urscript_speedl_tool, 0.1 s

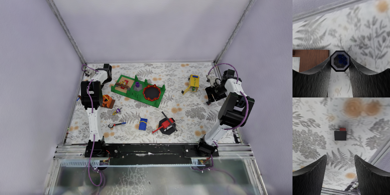R 447 881 494, -9 97 24, 94 1 34, 56. L -414 912 624, -84 54 7, 20 18 96, 32. Camera 965, -2 86 51, 100 2 0

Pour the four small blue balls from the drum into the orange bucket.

speedl(in_tool([0.000, 0.000, 0.000, 0.00, 0.00, 0.00]), a=5) # right
rq_move(98) # right
speedl(in_tool([0.031, -0.033, -0.037, -0.31, 0.02, 0.61]), a=5) # left
rq_move(255) # left
